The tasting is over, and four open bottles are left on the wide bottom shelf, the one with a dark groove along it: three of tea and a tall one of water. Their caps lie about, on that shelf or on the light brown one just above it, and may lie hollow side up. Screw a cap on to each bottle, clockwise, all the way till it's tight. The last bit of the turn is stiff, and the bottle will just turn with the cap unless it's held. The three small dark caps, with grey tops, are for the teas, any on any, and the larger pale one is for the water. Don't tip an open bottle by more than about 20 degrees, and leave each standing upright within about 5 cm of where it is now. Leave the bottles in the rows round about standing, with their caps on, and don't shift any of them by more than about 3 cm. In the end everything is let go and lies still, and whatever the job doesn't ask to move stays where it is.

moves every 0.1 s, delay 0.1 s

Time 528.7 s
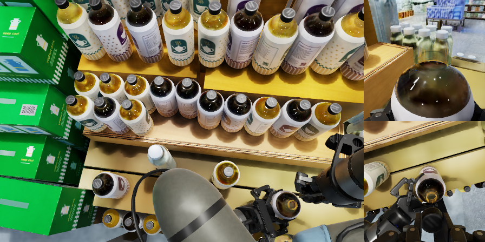C571 R568660251494599485592500461030 L572706247590534528529500404081

L500498500500500500460
L500495500500500500460
R500503500 L500489502
R500506500 L501483505
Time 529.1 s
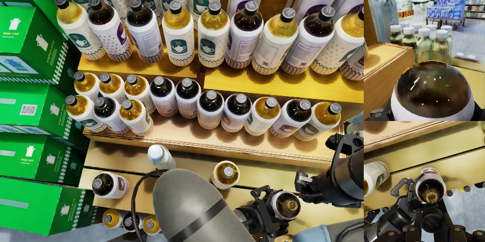C571 R568660251494599485592500461030 L572706247589535528530500404081

R500514500 L502478510
R500520500 L503477514
R500522500 L503479515
R500518499 L502482513
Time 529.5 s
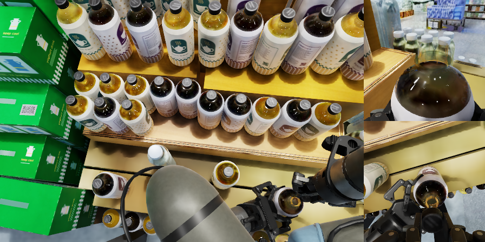C571 R568667252494599485592500461030 L573698251590535528530500404081

R500513499 L502487508
R500510498 L501489507
R500505499 L501493504
R500502499 L501495503
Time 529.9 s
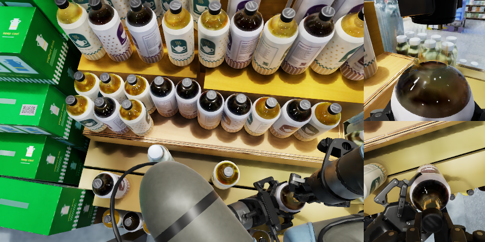C571 R568670251494599485592500461030 L573696253589535528530500404081

L501496501
L501496501
L501496501
L501497501
L501497501
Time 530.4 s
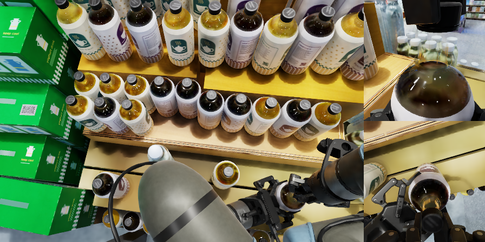C571 R568670251494599485592500461030 L573696253590535528530500404081

L500498501
hold
hold
hold
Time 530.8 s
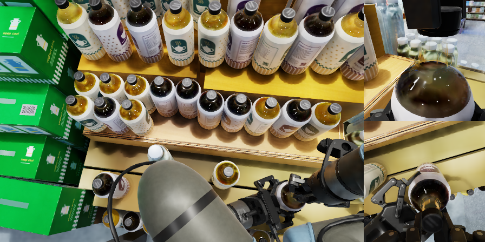C571 R568670251494599485592500461030 L573695253590534528530500404081

hold
R501502502
R501503503
R501505503
R501506501
R501508500
R501508499
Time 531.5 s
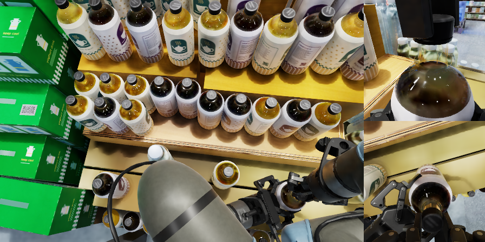C571 R568672252494599485592500461030 L573695253590534528530500404081

R501508499
R501507499
R500505499
R500504499
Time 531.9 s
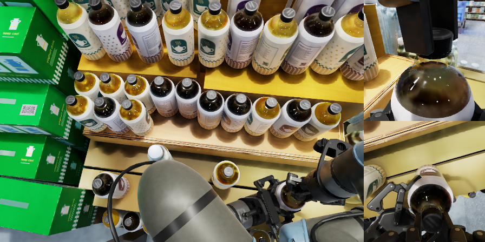C571 R568674252494599485592500461030 L573695253590535528530500404081

R500502499500509500490
R500501499500519500490
R501501499500526500490 L501498500
R501501499500526500490 L501498500
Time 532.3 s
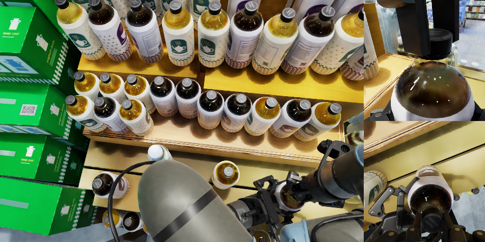C571 R568675252491599487581500442030 L573696253590535528530500405081

R501501499500504500490 L501498500
R501501499500483500490 L501498500
R501502498499476500490 L501498500
R501502499499486500490 L501498500
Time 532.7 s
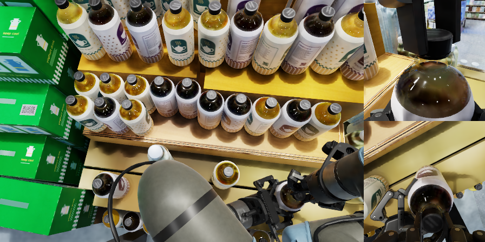C571 R568675252492599487587500451030 L573696253589535528530500405081

R501503499499497500490 L501498500
R501503499500502500490 L501497500
R500502499500515500490 L501497500
R500502499500526500490 L502496500
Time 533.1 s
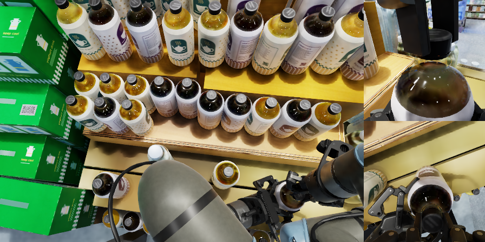C571 R568675253492599487587500450030 L572696253589535528530500405081

R500501499499536500490 L502496500
R500501499500539500490 L502496500
R500501499500541500490 L502496500
R500501499500542500490 L502496500
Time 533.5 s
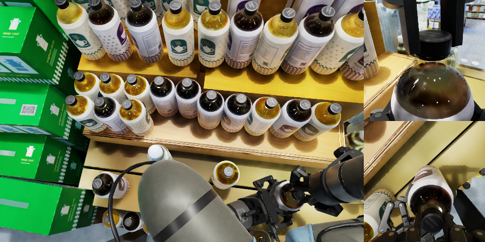C571 R567675253487599492553501415030 L572696253589535528530500405081

R501501499499542500490 L502496500
R501501499499542500490 L502496499
R501500499500526500490 L502496499
R501500499500511500490 L501497500
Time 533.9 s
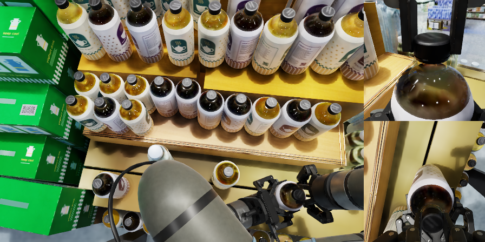C571 R567676253484599499506500400030 L573696253590535528530500405081

L501498500
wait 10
R501500500500488500490
R501500499500476500490
R501501499500477500490
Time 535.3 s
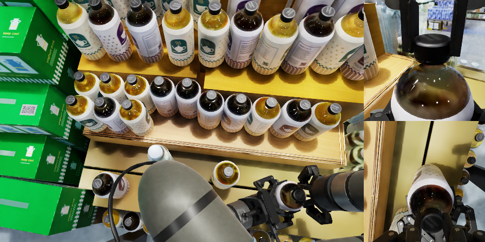C571 R567676253484599496524500403030 L573696253590535528530500405081

R501501499500486500490
R501501499500508500490 L501498500
R501501499500524500490 L501498500
R501501499500538500490 L500498500
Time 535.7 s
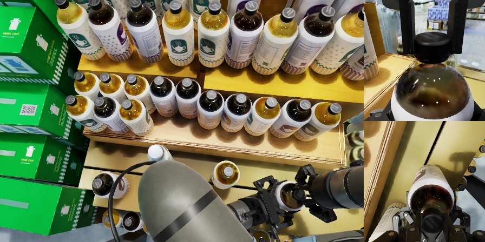C571 R568676253484599498518500402030 L573696253590535528530500405081

R500501500499540500490
R500500500499540500490
R500500500500540500490
R501500500500533500490
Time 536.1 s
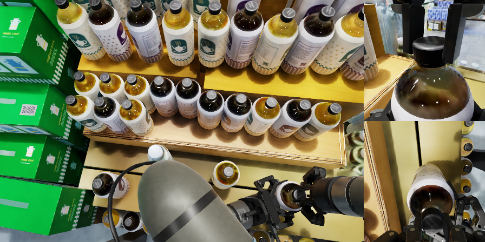C571 R568676253485599505468500405030 L573695253590534528530500404081

R501500500500527500490
R501500500500522500490
R500500500500522499490
R500500500500523499490
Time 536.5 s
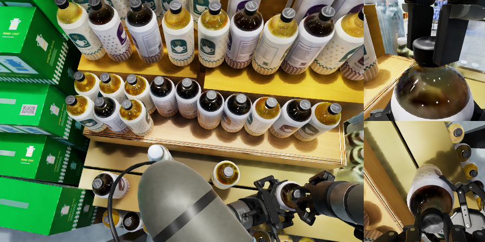C571 R568676253487599510439500421030 L573695253590534528530500404081

R501499500500524500490
R501499500500524500490
R501499500500524500490
R500500500500524500490
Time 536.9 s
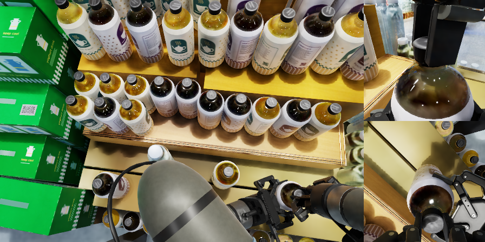C571 R568676253491599512418500443030 L573695253590534528530500404081

R500500500500525500490
R500500500500525500490
R501500500500525500490
R501500500500524500490
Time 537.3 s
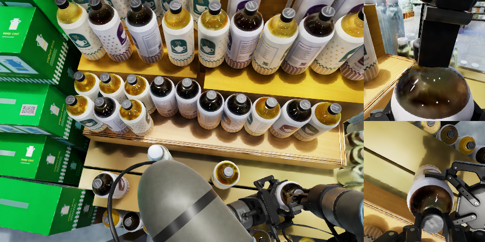C571 R568676253496599515404500471030 L573695253590534528530500404081

R500500499500524500490
R500499499500524500490
R500499499500525500490
R501500500500528500490
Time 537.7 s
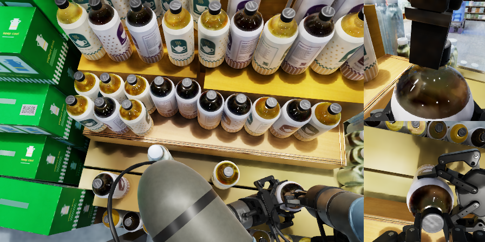C571 R568676253501599515400500506031 L573695253590534528529500404081

R501500500500532500490
R501500500500522500490
R501499500500509500490
hold
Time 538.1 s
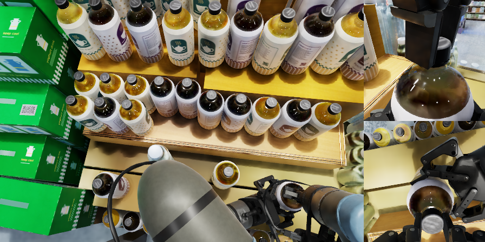C571 R568676253504599514404500529030 L573695253590534528530500404081

hold
hold
hold
R500499500501501500519
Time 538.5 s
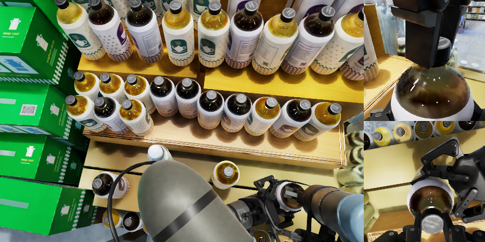C571 R568676253504599514404500529030 L573695253590534528530500404081

R500499500501501500519
R500498501501500500519
R500497500500499500514
R500492500
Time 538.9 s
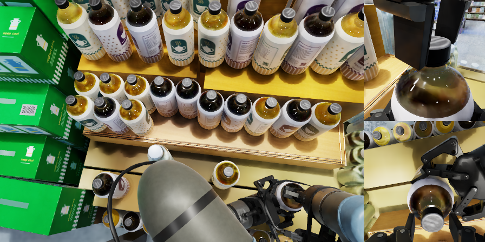C571 R568675253505599515404500529049 L573695253590534528530500404081

R499487500
R499484500 L500501499
R499483499 L500503498
R499487500 L500510492
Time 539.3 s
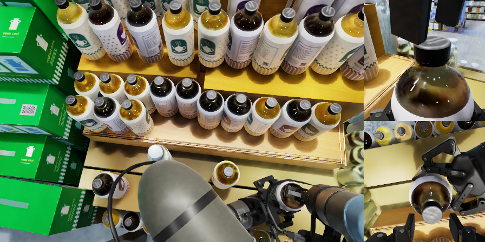C571 R568669253505599515404500529049 L573696253590535528530500405081

R499490500 L500516487
R499493500 L499520484
R500493500 L498521485
R499494500 L499518490
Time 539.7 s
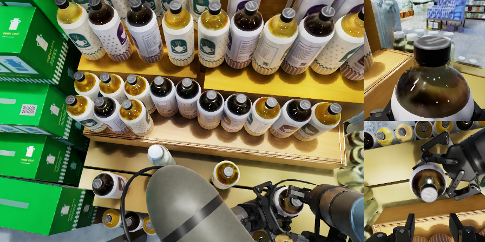C571 R568666253505599515404500529049 L572703248590535528530500404081

R500494500 L500515496
R499494500 L501505500500500499514
R499494500 L500500500500500500507
R499493500 L499489500500500500507
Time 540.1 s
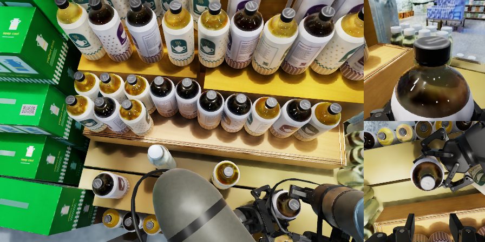C571 R568664253505599515404500529049 L572706247590534528530500405082

R499491500 L498480500500500500505
R499489500 L494473499
R499488500 L490472498
R499483500 L476473494
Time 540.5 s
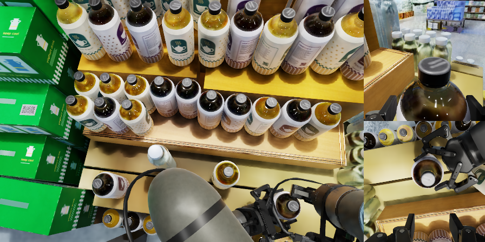C571 R568661253505599515404500529049 L570698246590534528530499405087

R499479500 L465473490
R499480500 L454475487
R499484500 L453474487
R499488500 L458477489
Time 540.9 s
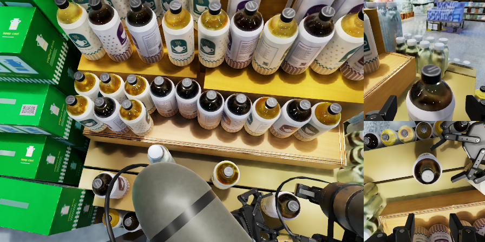C571 R568654253505599515404500529049 L555689242590534528530500405087

R499489500 L465478490
R499492500 L476484492
R499494500 L482488494
R499498500 L492494498
